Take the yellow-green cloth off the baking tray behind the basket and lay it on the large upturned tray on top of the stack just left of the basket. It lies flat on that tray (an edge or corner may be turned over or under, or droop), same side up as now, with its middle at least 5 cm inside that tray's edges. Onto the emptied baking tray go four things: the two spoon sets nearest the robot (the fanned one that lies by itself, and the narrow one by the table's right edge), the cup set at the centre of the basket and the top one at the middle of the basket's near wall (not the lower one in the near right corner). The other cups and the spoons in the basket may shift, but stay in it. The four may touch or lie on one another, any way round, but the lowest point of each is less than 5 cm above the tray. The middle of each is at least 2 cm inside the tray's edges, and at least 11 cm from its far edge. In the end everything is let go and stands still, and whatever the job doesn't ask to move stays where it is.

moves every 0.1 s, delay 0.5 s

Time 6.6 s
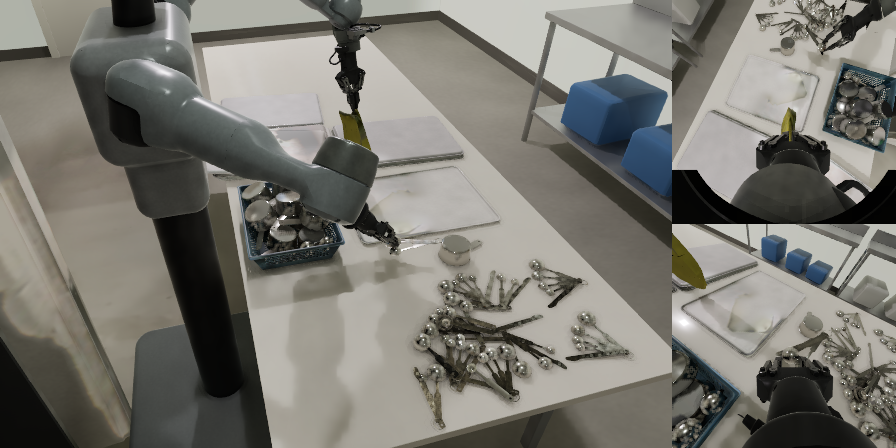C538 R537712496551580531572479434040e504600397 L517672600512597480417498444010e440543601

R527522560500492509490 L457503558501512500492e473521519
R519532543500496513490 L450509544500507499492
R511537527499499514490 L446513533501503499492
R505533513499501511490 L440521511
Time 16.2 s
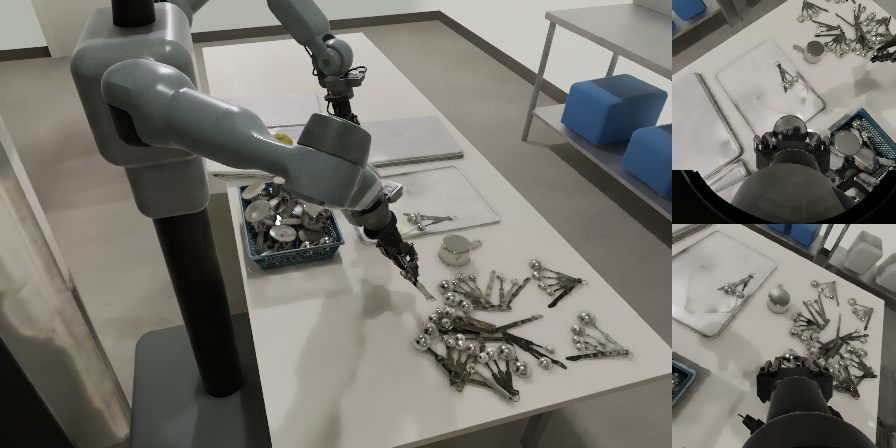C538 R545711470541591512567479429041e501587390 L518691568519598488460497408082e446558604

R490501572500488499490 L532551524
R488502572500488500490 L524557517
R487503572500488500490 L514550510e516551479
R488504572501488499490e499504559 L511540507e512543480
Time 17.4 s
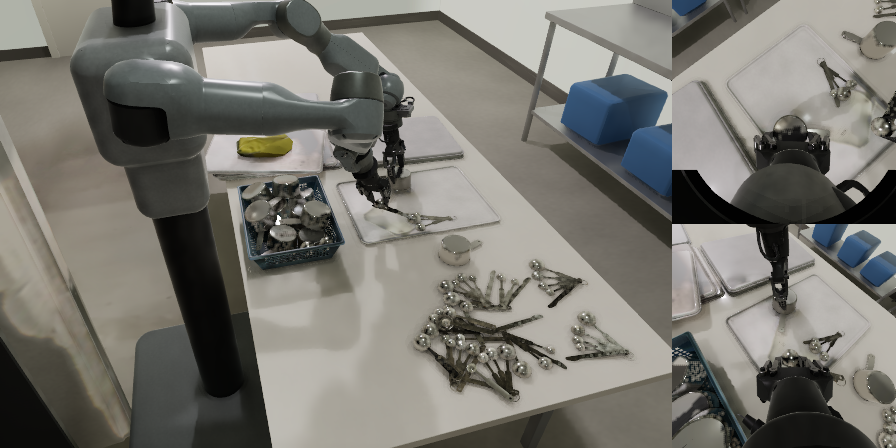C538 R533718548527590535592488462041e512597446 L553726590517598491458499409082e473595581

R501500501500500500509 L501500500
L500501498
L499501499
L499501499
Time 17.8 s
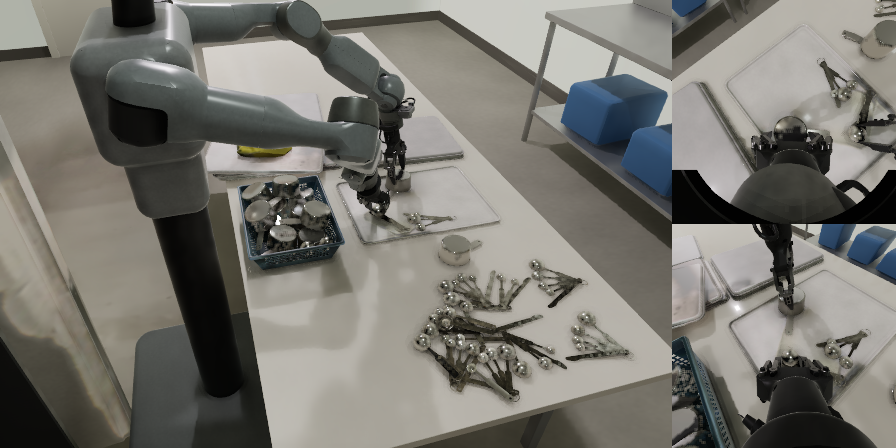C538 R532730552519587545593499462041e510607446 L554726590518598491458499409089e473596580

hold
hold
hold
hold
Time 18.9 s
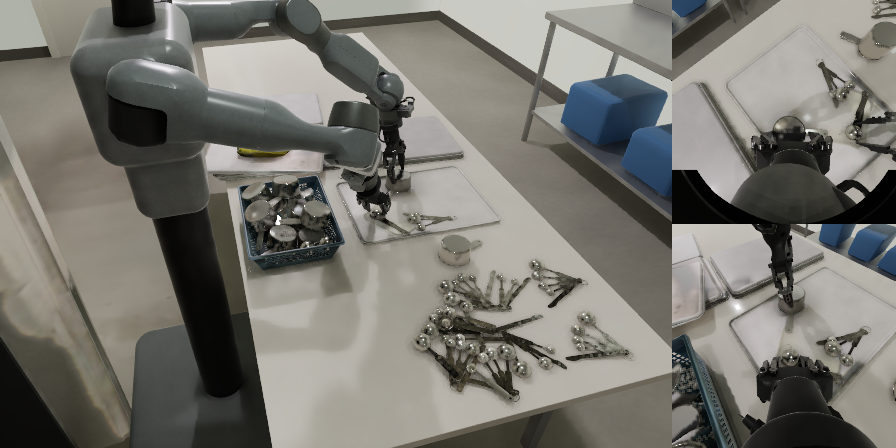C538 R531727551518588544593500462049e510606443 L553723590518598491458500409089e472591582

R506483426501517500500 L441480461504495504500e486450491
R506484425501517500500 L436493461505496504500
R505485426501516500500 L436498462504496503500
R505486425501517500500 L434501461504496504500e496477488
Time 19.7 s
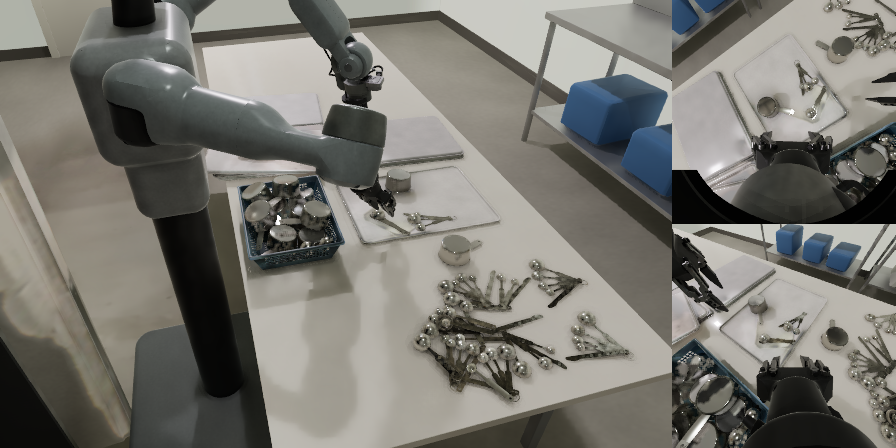C538 R533701512533586538576499435049e507591403 L523694571515599504470508405089e460549587

R501498487500503500500 L439500461504496503500e507513502
R500499498 L439500462504496503500e509524509
L436501459503496504500
L438500460503497503500
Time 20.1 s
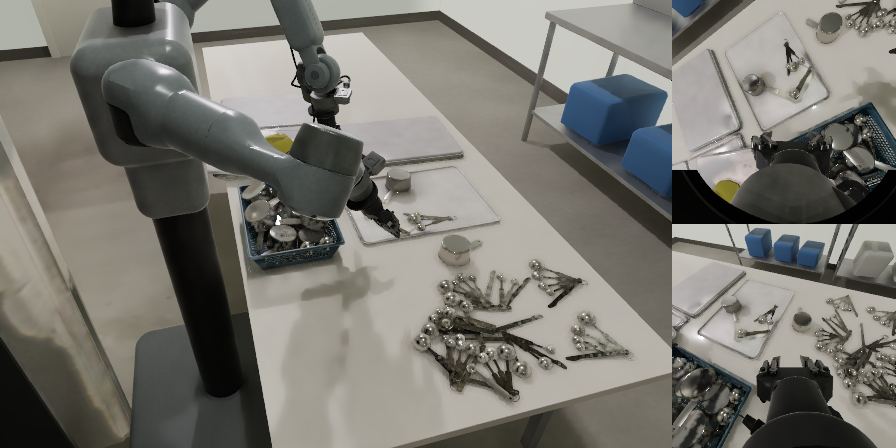C538 R535696487541586532562500422049e497588383 L499694557511599511477513404089e460544583

L439501461504497503500e525543491
L440508464504496503500e528563491
L440516461503495504500
L460527475503497504500
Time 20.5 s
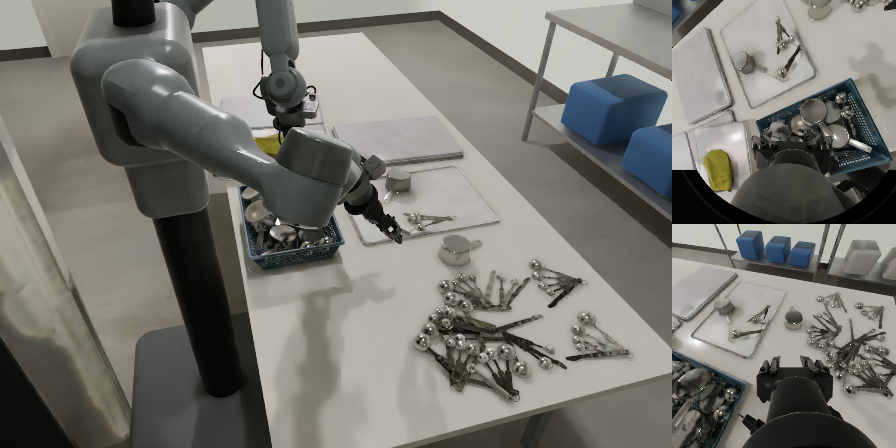C538 R536695482542586530559500419049e494587379 L476694543507598519484520403089e464549582

L481536487501499503500e510561494
L498525498e500541508
L496510500
L502501500
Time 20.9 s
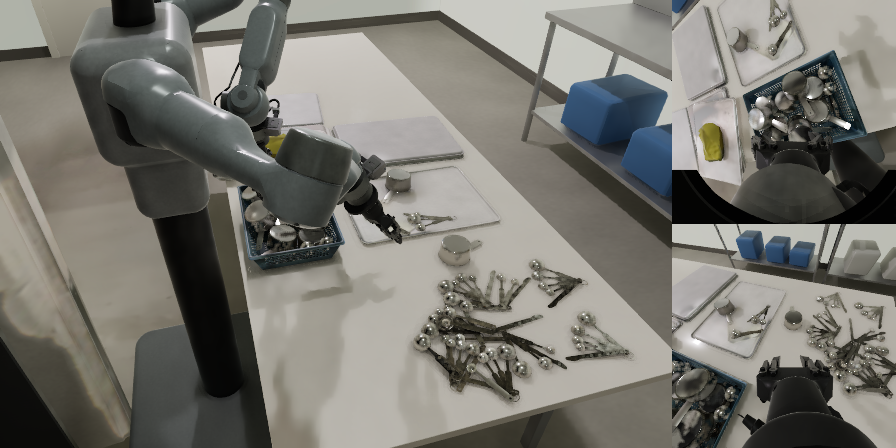C538 R536695482542586530559500419049e494587379 L452696529503597526491526404089e473565576

L502501500
L502501500
L502501500
hold
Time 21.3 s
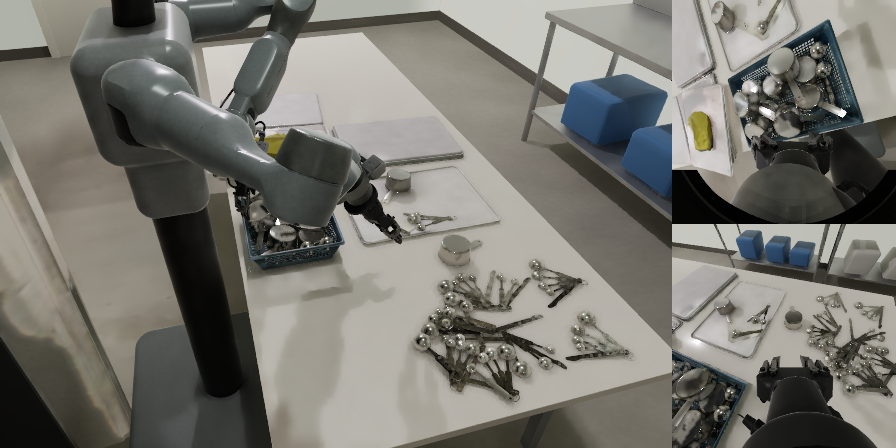C538 R536695482542586530559500419049e494587379 L444705524499596528492528404089e479583571

hold
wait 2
L502510506
L504520512500499499500
L505523513e489527520
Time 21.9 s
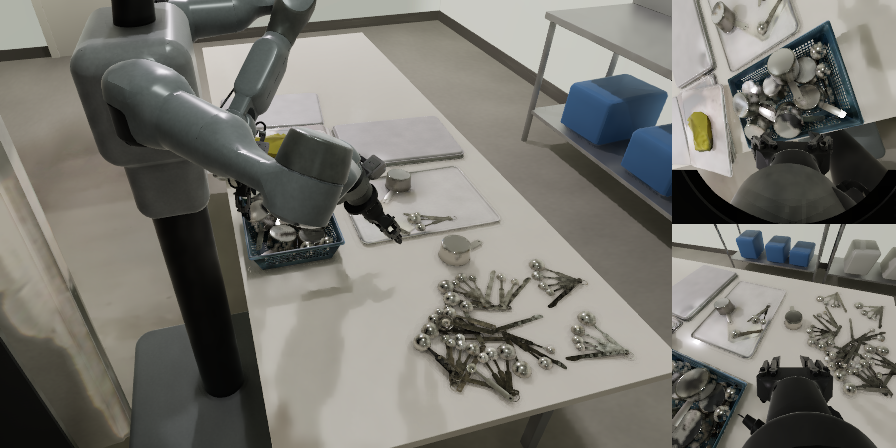C538 R536695482542586530559500419049e494587379 L444706524499596528492528404089e479583571

L505522509e488530521
L501513503500499501460
L501504501500500500460
L501500501500500500460
L501500501500500500460
L501490501501500500460e497498507
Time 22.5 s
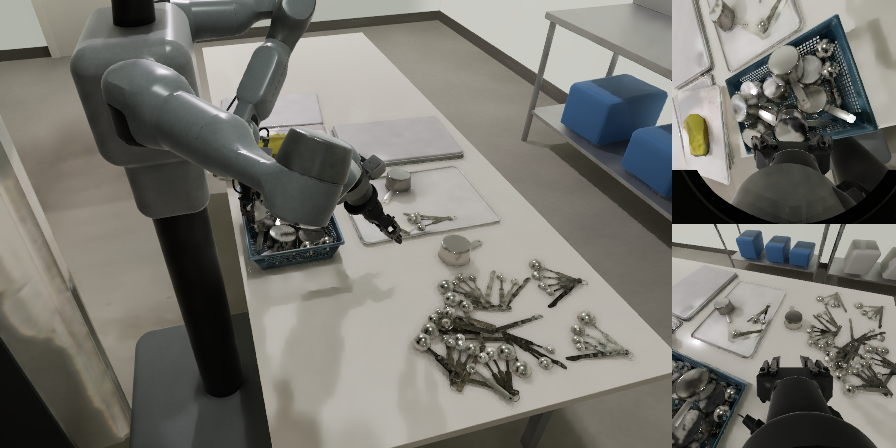C538 R536695482542586530559500419049e494587379 L447713528501596528493528404089e477589575

L501479501e495492509
L501473499
L501472500
L505469504495500504490
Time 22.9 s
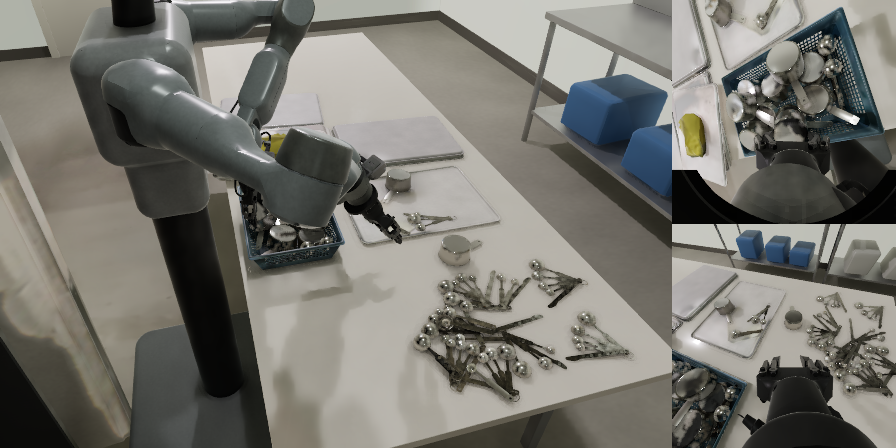C538 R536695482542586530559500419049e494587379 L447715528500596527493527404081e475592578

L508466506491500508490
L515466509491498509490
L515468509491498509490
L512481506495498504490e474488525
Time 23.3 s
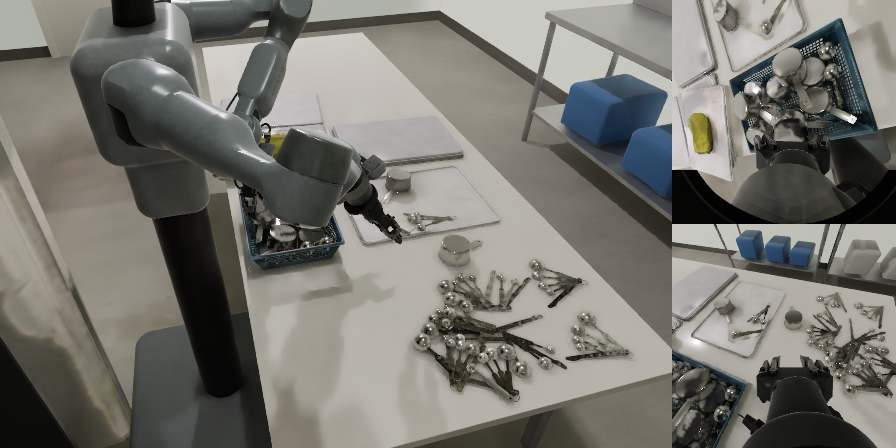C538 R536695482542586530559500419049e494587379 L447708529500596528493528404081e473588582

L507493501e490499509
L499499498
hold
hold
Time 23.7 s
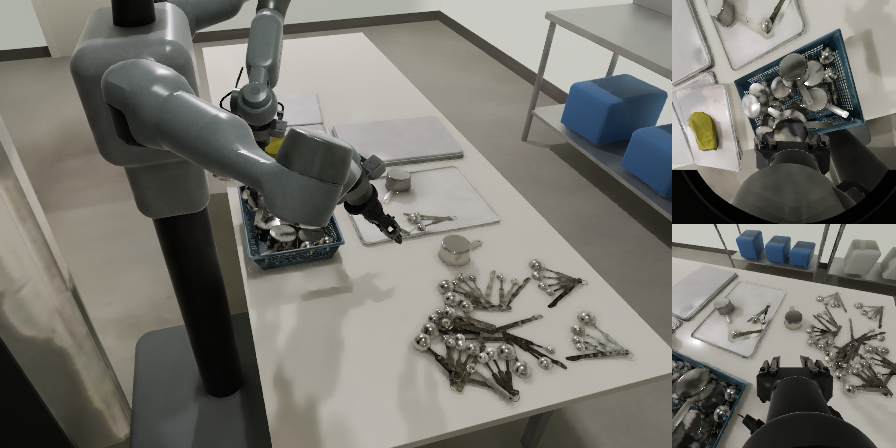C538 R536695482542586530559500419049e494587379 L449695532487597518491517402081e463577594

L513499509499504501490
L527499518499507502490
L549500531499509502490
L558500536498511502490
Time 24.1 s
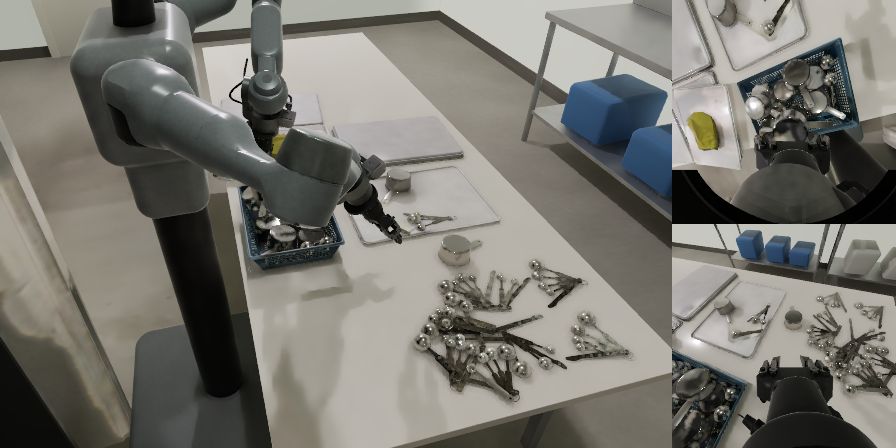C538 R536695482542586530559500419049e494587379 L452692533485598515492514401081e457574600

L563499541499510502490
L562499541499511503490e538397409
L566496550502513502490e545400377
L569495560502514503490e538435379
L579491568503516503490e532468399
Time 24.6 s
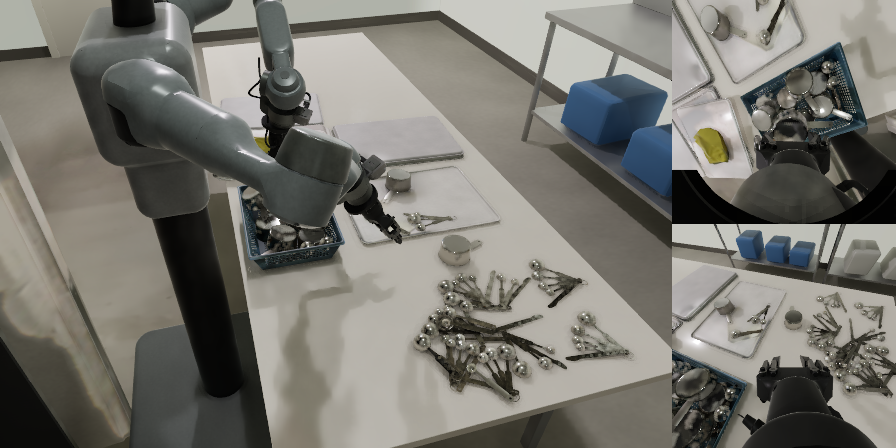C538 R536695482542586530559500419049e494587379 L463692540483597515478511403081e456569600

L585488569503517503490e528496427
L586490566502517504490e525519458
L581495560501516503490e522536488
L567515548501513502490
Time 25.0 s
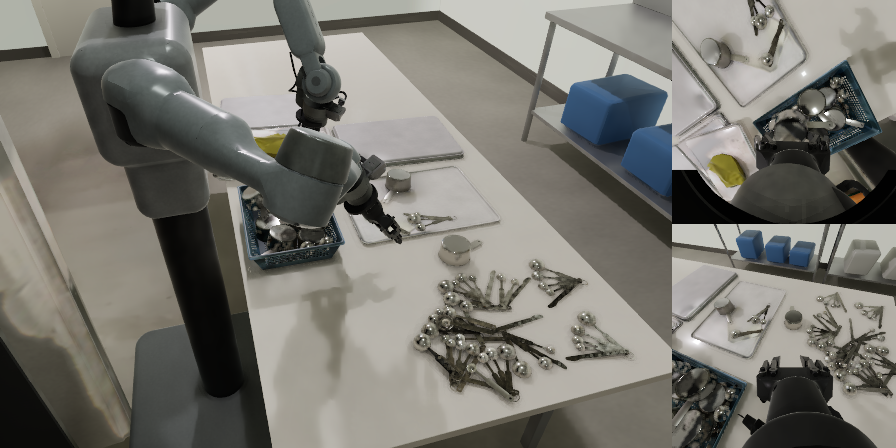C538 R536695482542586530559500419049e494587379 L481694549481597512464504407081e464549580

L557531536499511501490
L535551521499507501490
L522561513501503500490
L509557504e504560508
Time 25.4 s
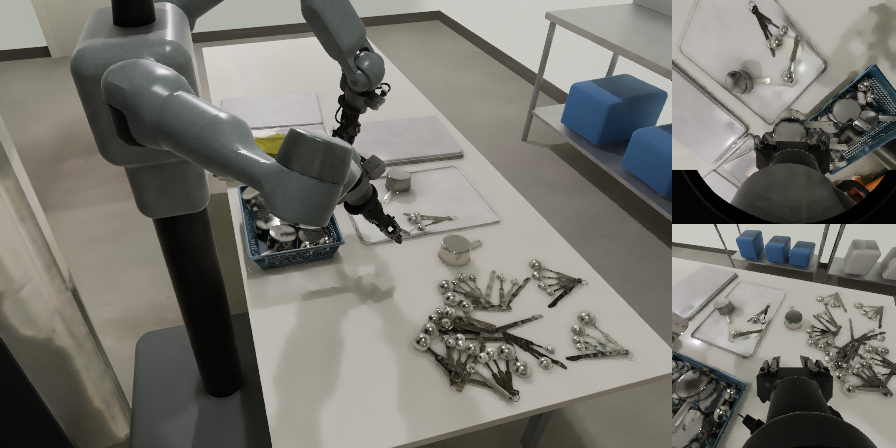C538 R536695482542586530559500419049e494587379 L508692570478596516444501417081e474548557

L506547502500502500490e500550508
L507530500
L504521500
L503510500500500499514
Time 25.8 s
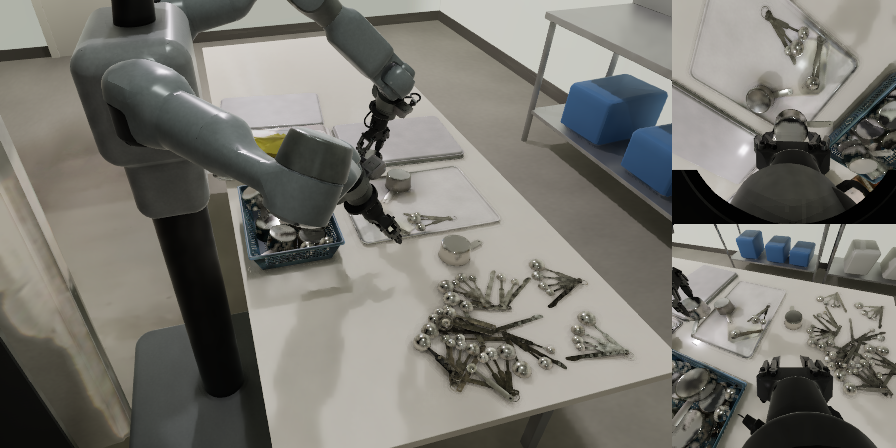C538 R536695482542586530559500419049e494587379 L526707583478596518433499425081e481570558

L503503500500500499510
L503499500500500500509
L502499500
hold
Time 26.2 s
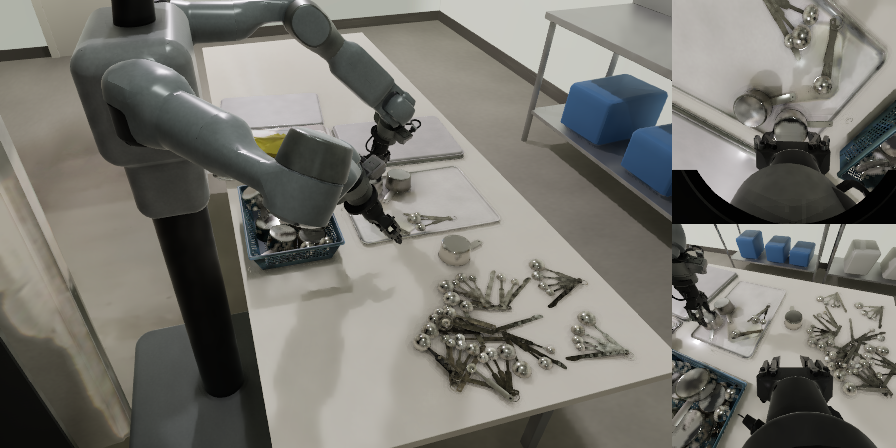C538 R536695482542586530559500419049e494587379 L527725584477595519432498427081e482589560

hold
hold
hold
hold
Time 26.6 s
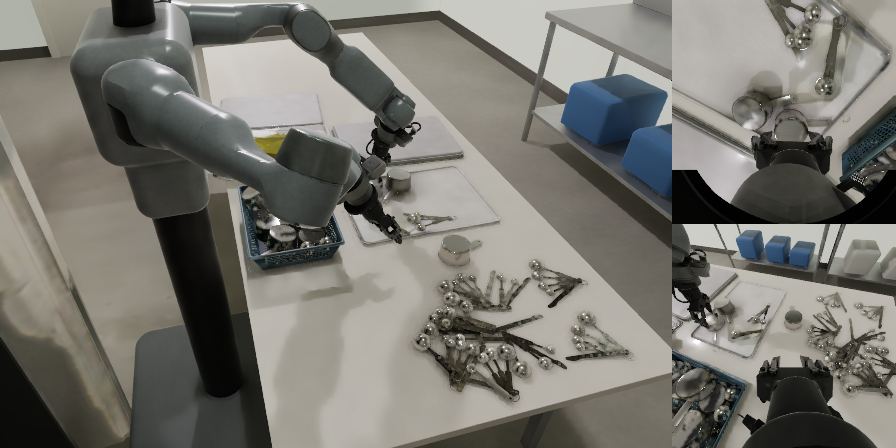C538 R536695482542586530559500419049e494587379 L528726583477596519432498427089e482592560

L500486500
L500473500
L500456504
L497448506
L492446513
L488447517e486449518
L487458518e485460518
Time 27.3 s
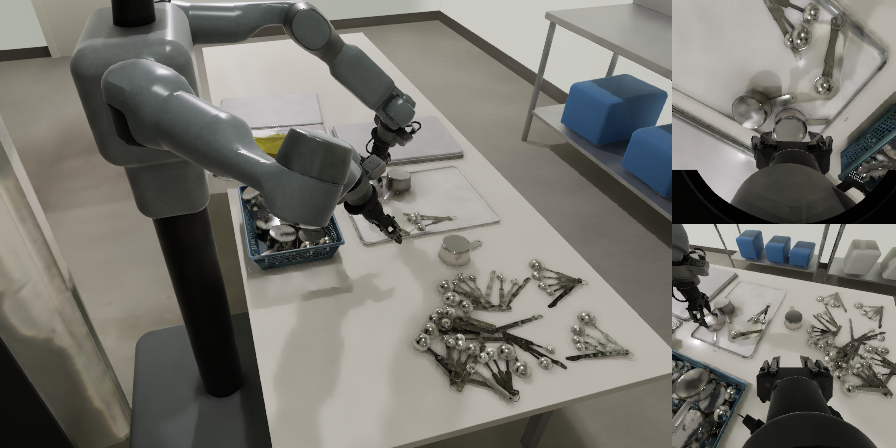C538 R536695482542586530559500419049e494587379 L527723583477595519432498427089e482588560

L489467511
L493483504
L497493502
L498500500
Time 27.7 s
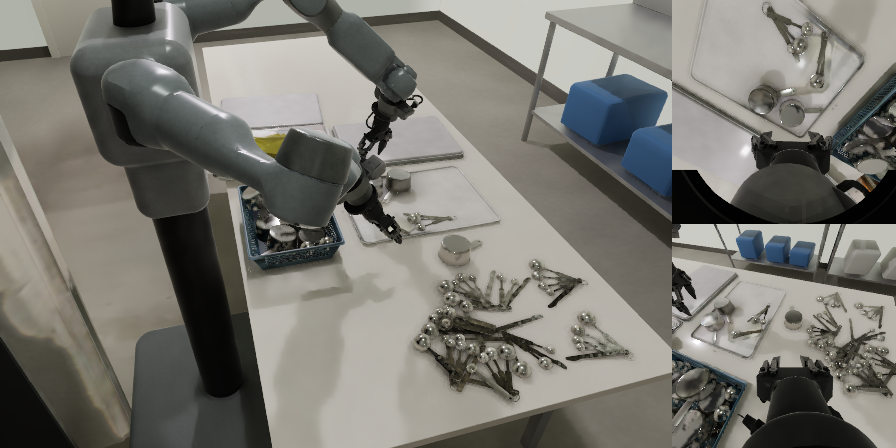C538 R536695482542586530559500419049e494587379 L527706586478596519432499427089e481572561

hold
hold
hold
hold
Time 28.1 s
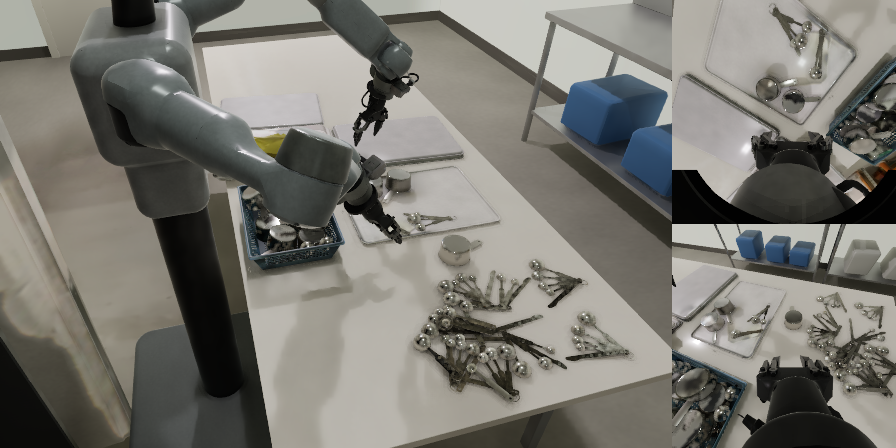C538 R536695482542586530559500419049e494587379 L524692591478596519432499427089e477560566

hold
hold
hold
hold
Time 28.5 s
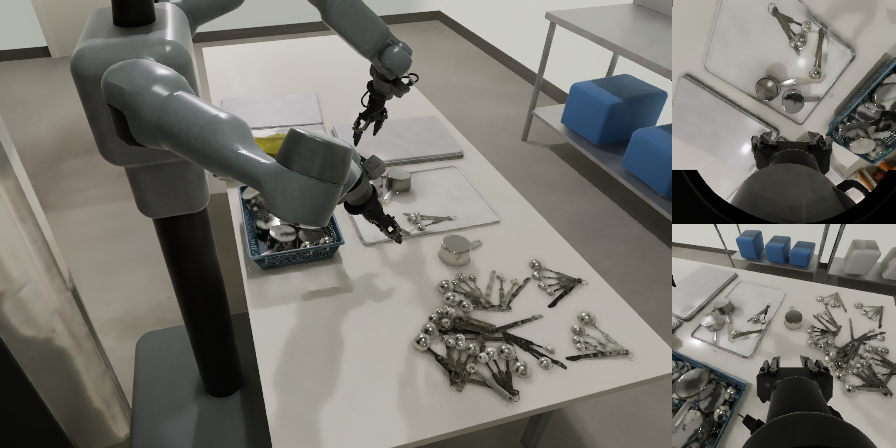C538 R536695482542586530559500419049e494587379 L524692591477596519432498427089e477560566

hold
hold
hold
hold
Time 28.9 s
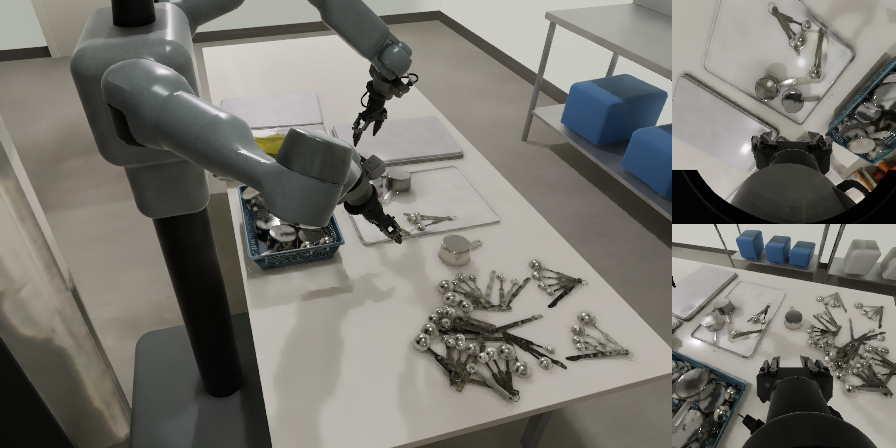C538 R536695482542586530559500419049e494587379 L523692591477596519432498427089e476560566

hold
hold
hold
hold
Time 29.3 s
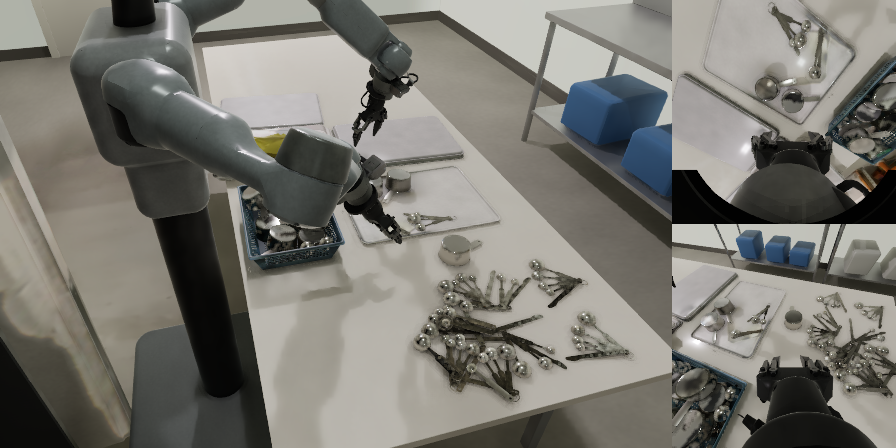C538 R536695482542586530559500419049e494587379 L523692591477596519432498427089e476560566

done
